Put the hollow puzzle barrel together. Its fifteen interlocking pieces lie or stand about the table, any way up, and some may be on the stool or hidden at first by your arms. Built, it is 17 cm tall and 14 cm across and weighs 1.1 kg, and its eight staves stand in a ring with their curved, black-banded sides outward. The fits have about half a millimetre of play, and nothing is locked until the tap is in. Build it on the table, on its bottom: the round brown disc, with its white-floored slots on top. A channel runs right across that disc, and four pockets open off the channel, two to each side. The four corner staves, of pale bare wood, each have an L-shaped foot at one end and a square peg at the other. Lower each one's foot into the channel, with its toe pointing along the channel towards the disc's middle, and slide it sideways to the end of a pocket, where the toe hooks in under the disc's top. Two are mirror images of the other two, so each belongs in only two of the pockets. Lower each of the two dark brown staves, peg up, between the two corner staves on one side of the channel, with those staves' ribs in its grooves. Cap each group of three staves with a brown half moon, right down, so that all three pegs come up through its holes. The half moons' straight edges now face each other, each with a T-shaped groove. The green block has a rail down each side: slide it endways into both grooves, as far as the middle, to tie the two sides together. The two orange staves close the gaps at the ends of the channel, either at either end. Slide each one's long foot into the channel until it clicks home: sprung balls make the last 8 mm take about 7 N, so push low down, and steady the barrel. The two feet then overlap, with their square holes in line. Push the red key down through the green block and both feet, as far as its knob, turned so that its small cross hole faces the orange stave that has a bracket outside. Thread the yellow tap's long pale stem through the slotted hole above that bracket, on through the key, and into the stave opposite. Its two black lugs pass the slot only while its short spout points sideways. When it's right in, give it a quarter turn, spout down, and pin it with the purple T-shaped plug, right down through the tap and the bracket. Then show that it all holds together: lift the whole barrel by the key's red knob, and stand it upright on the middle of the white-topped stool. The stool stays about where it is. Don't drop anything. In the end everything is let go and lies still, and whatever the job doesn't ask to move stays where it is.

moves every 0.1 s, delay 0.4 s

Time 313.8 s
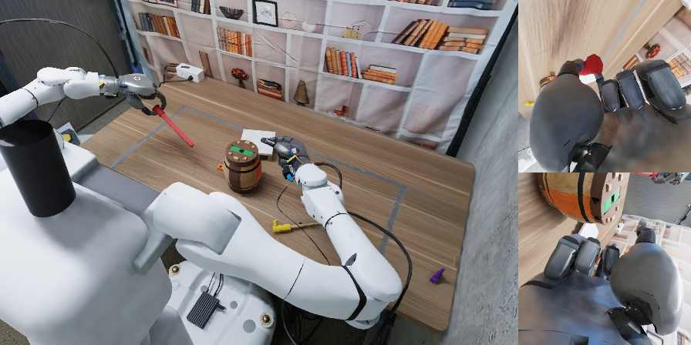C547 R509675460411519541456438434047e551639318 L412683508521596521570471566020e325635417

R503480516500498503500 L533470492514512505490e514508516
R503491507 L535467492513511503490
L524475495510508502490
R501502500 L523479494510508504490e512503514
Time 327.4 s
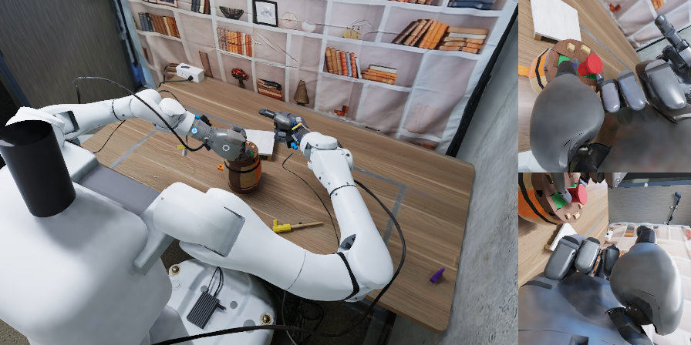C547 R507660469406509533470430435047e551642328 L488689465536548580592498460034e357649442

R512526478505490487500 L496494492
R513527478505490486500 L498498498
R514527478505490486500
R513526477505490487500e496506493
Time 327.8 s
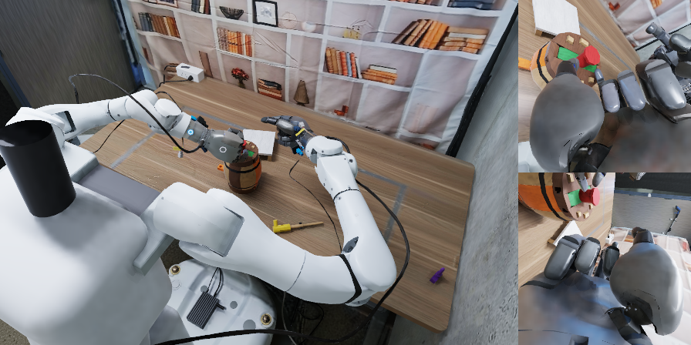C547 R509665464405520524469439427033e551641325 L486686459536548580592498460034e356648441

R513526477505490486500e495508493
R513524478506490487500
R513523479506490487500
R513524479506490486500
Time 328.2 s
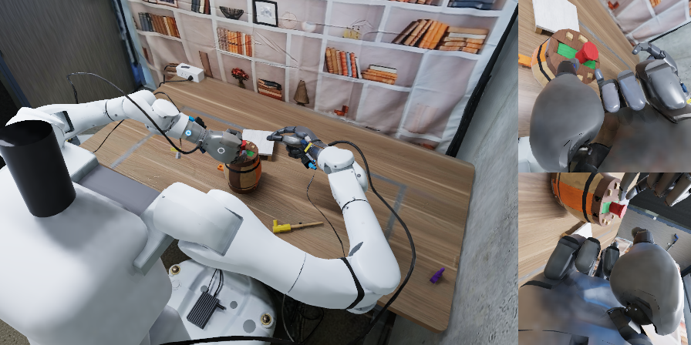C547 R514676454408538512469452418033e551640322 L485685458536548580592498460034e355648441

R513525477506489486500
R513525477505489486500
R513525478505490486500
R512523479506490487500e496510500
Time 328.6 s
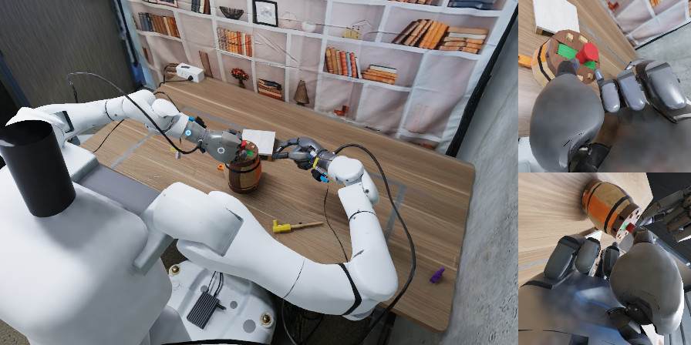C547 R518684447415553504474464411033e550642320 L485685459536548580592498460034e355648441

R513523478506489487500e495511500
R513523478506490487500
R513522479506490486500
R513522479506490486500
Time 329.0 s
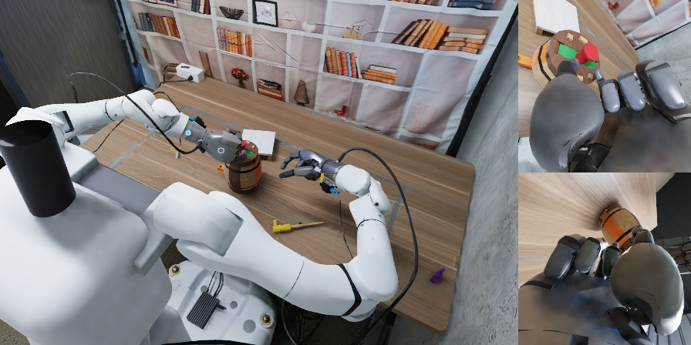C547 R524695436430571495484478404033e550643320 L485685459536548580592498460034e355648441

R513522479506490487500
R512520480506490488500
R507512488504494492500
R506509491504495494500
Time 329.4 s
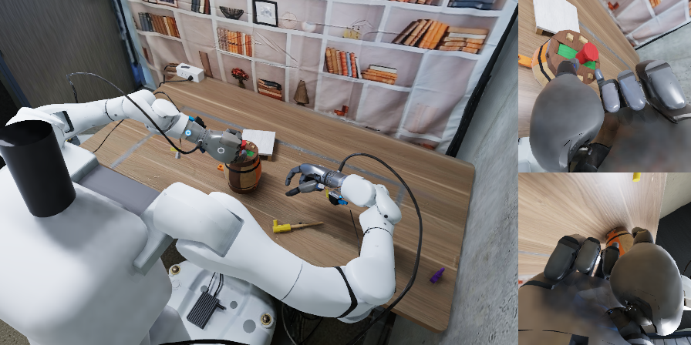C547 R528704428445583492494487401033e549645320 L485685459536548580592498460034e355648441

R506510489504494493500
R506511489503495493500
R504508492503496495500
R503506493502496496500
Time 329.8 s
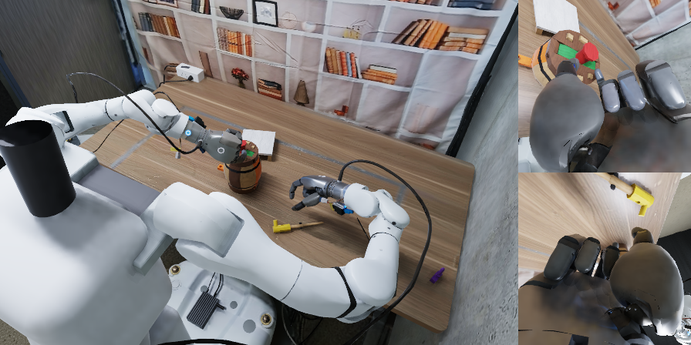C547 R532712420460591493506495400033e548646320 L485685459536548580592498460034e355648441

R503505494502497496500
R503504496502498497500
R502504495501498498500
R502503495501497497500
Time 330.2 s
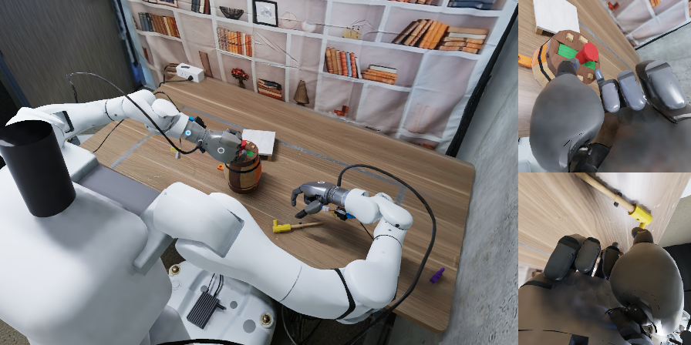C547 R535717416469595494512498401033e548646320 L485685459536548580592498460034e355648441

R502504495502497497500
R500502497
hold
hold
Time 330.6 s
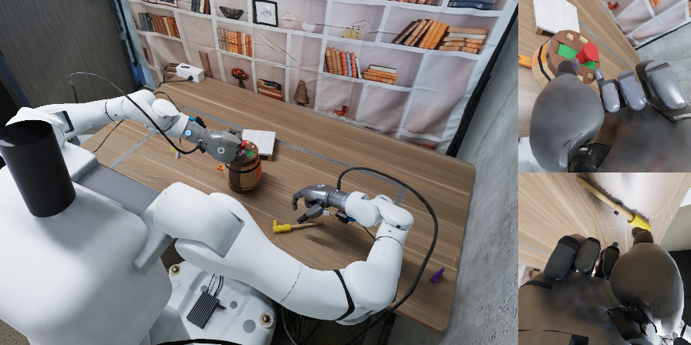C547 R536719414473596495515499401033e548646319 L485685459536548580592498460034e355648441

hold
hold
R497509500
R495519500
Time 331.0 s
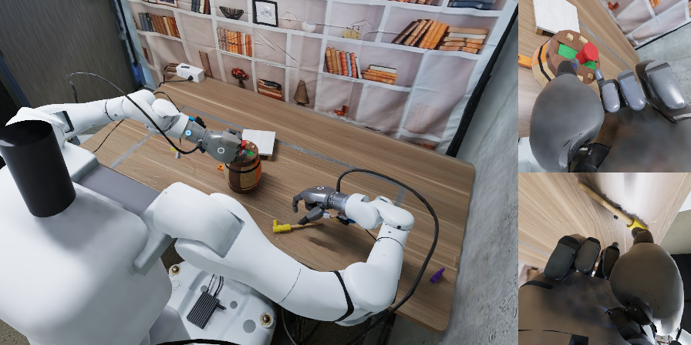C547 R536719414475597496517500401033e548647319 L485685459536548580592498460034e355648441

R496515500
R496513499
R497514500
R496513500e500501503
R497510500e502498502
R499510499
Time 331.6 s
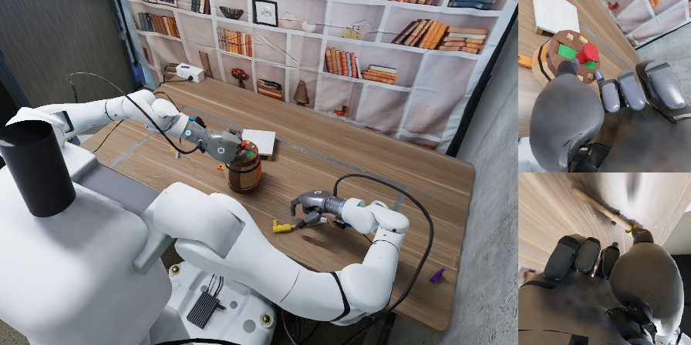C547 R535725414475597496517500401033e546649320 L485685459536548580592498460034e355648441

R499508500
R499507501
R499507501
R499507501
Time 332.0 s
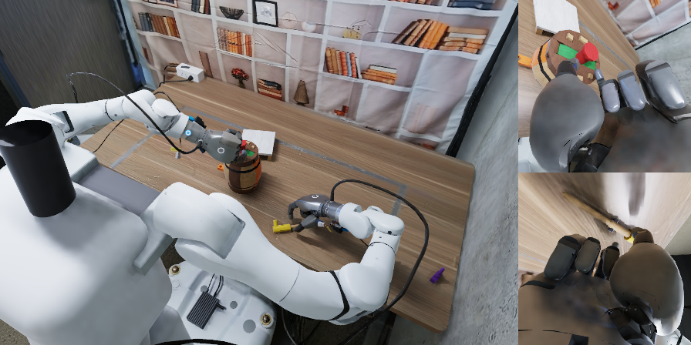C547 R533730413474597496517500402033e546651321 L485685459536548580592498460034e355648441

R499506501
R499503501500500500466e503496501
R500500501500500500466e503495500
R502500500499500500494
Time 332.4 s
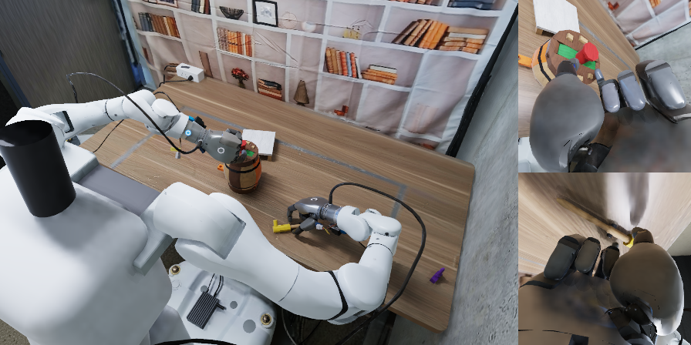C547 R533733413474597496517500401033e545652322 L485685459536548580592498460034e355648441

R501500500500500500495
R501500501500500500495
hold
hold
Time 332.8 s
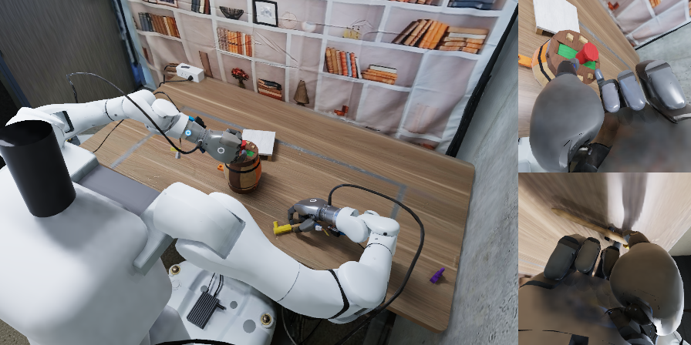C547 R532734413474596495517500401008e546651322 L485685459536548580592498460034e355648441

hold
hold
R500486500 L498494495500501499500
R500472500 L496489489500503498500
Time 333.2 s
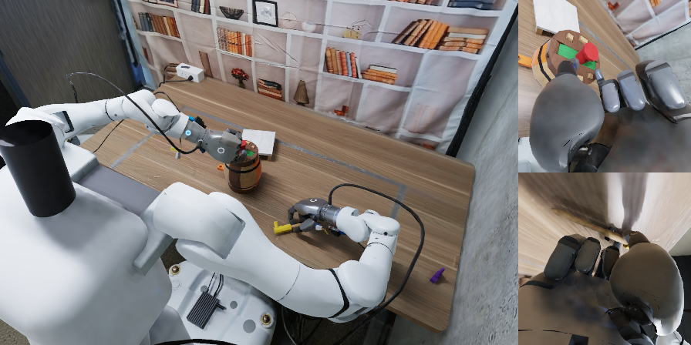C547 R533734413474597495517500401008e546651322 L485685459536548580592498460034e355648441

R498468508501502503495 L498487491499504496500
R494471516502505506495 L501489495498505495500
R493477516502504506495 L501491499499504496500
R493479518501504507495 L501492501499505496500
R492479523501505509495 L503491502498506495500
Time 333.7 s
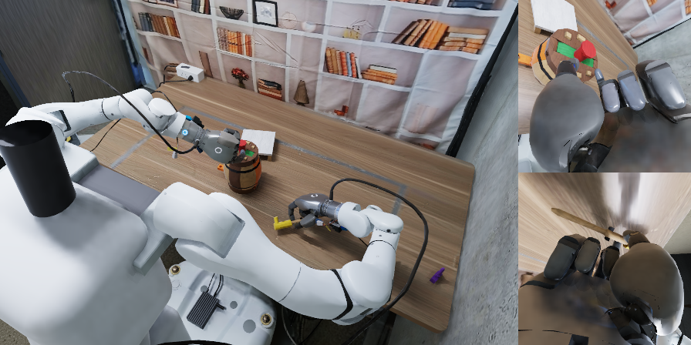C547 R532727414473596496516500401008e547648321 L484683456539548579591497458034e353647441

R491477528503506511495 L503491505498506495500
R491479527502505511495 L503491505499506494508
R491479527502504511495 L503491505498506494508
R491477528502504511495 L503492504498506495500
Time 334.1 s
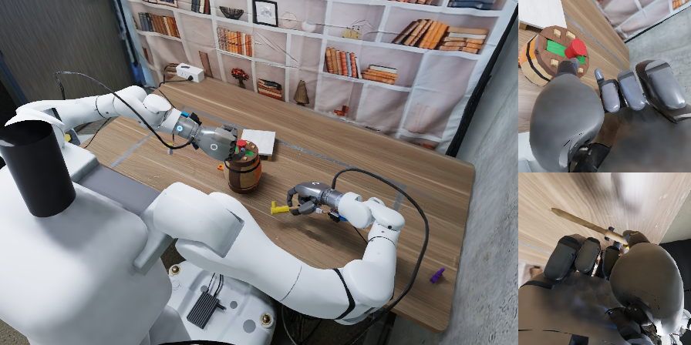C547 R528715423461592501508504400008e548648321 L485678455549546574586489450034e349644440

R495486518501503506495 L502494504499503497500
R495487518501502506495 L502494504499504496500
R492482523501502510495 L504491503498506495500
R491477528502503512495 L503491505498506495500
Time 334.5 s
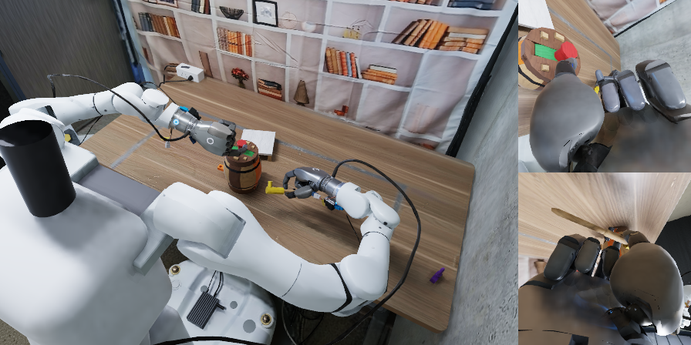C547 R525707432448585506502508400008e547650325 L487675456559544568580482443041e346642439

R496486518501502507495 L502494504499504496500
R495486517501501506495 L503493505499503496500
R493481523501501509495 L504491504499505495500
R490477528501501511495 L504490504498506494500
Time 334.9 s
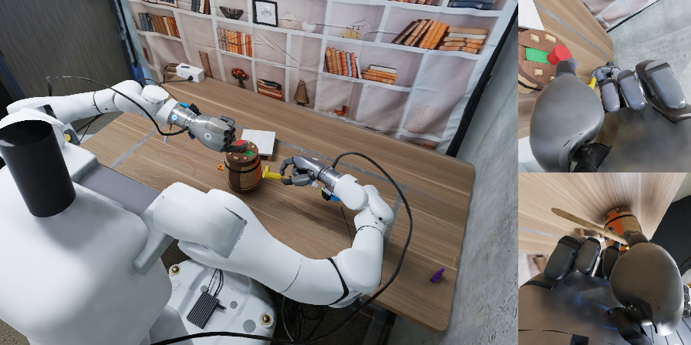C547 R521699442436576509496509401008e546653331 L488672456567541561573475436041e346641439

R494486518500501507495 L503493503499504496500
R495486518501500507495 L504494503499504496500
R494483521501500509495 L505492501498505496500
R492481523501500508495 L504492502499505496500
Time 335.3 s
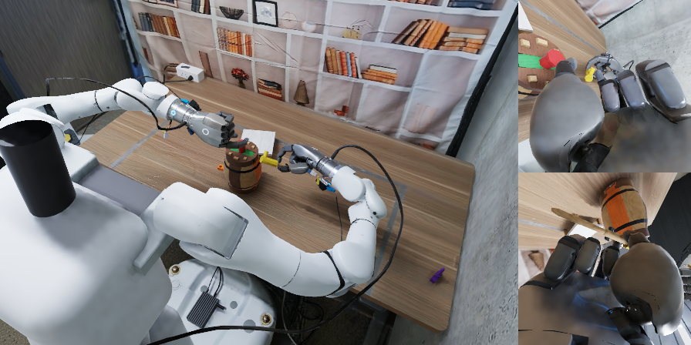C547 R518692450427568511494510401008e544655337 L489669457574537556567470432041e346641439

R494485519501500506495 L504493502499504496500
R496489515501500505495 L504494502499503497500
R497491512500500505495 L503495501499502497500
R497492509500499504495 L503495501499502497500
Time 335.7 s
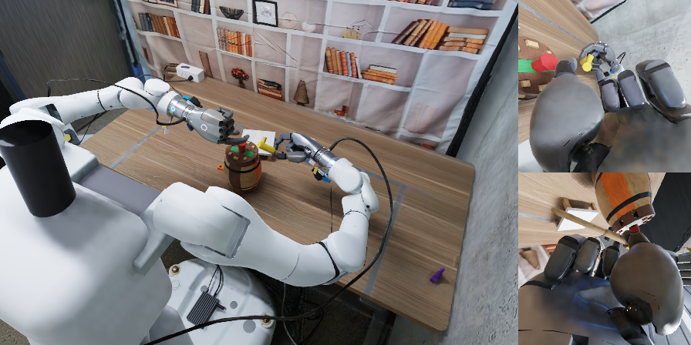C547 R515686458420559512493510401008e542657344 L489667458579535550561466428041e347642439

R498494508 L502497500500502498500
R498494507501500502495 L502497500500502499500
R498494506501500503495 L503496500499502498500
R498495506 L503496501
